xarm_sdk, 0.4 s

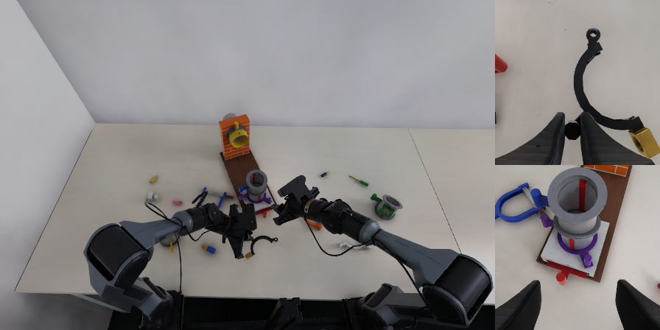R 279 -57 162, 53 47 -71, 65 -76 -2, 60. L 199 47 77, 10 -51 -85, -99 -15 -2, 11. Camera -117 41 929, 57 2 -82, 3 -100 0
right.set_servo_cartesian([278.6, -56.7, 162.1, -178.5, -44.7, 39.4])
right.set_gripper_position(516)
left.set_servo_cartesian([199.3, 46.7, 77.4, -178.8, -31.5, -81.8])
left.set_gripper_position(99)

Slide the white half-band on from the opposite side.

right.set_servo_cartesian([278.7, -56.7, 162.3, -178.4, -44.7, 39.4])
right.set_gripper_position(520)
left.set_servo_cartesian([227.0, 103.6, 167.5, -176.8, -35.2, -79.1])
left.set_gripper_position(0)
